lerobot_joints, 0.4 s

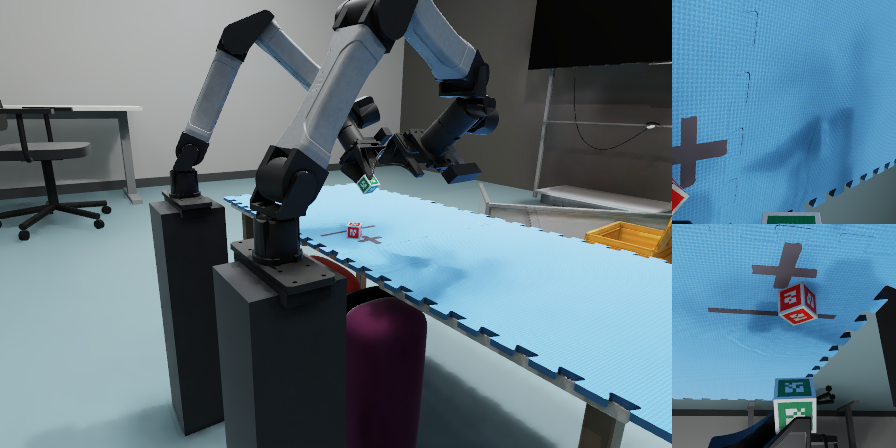R joints 7 124 96 -66 -45 86, 377 -52 210, -14 69 -71, -99 -17 3, 74. L joints -16 116 75 -27 39 -35, 349 18 153, 11 -69 -72, 14 -70 70, 29. Camera -232 -749 312, 53 81 -27, 84 -55 1
{"right_j1.pos": 7.0, "right_j2.pos": 124.2, "right_j3.pos": 96.2, "right_j4.pos": -66.0, "right_j5.pos": -44.7, "right_j6.pos": 86.2, "right_grip.pos": 100, "left_j1.pos": -15.9, "left_j2.pos": 115.5, "left_j3.pos": 75.2, "left_j4.pos": -27.0, "left_j5.pos": 39.4, "left_j6.pos": -34.9, "left_grip.pos": 39}

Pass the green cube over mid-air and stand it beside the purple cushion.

{"right_j1.pos": 12.6, "right_j2.pos": 124.9, "right_j3.pos": 86.0, "right_j4.pos": -49.6, "right_j5.pos": -44.8, "right_j6.pos": 93.9, "right_grip.pos": 100, "left_j1.pos": -15.9, "left_j2.pos": 115.5, "left_j3.pos": 75.2, "left_j4.pos": -27.0, "left_j5.pos": 39.4, "left_j6.pos": -34.9, "left_grip.pos": 0}
